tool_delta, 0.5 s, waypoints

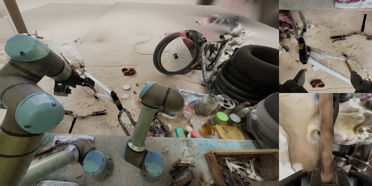R 209 1066 614, -3 99 -12, -82 -9 -57, 23. L -286 407 402, 0 89 45, -100 -1 3, 87. Camera 1088, 2 74 67, 100 -3 0

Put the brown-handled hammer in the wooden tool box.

R502500482500500500477 L500500500500500500501
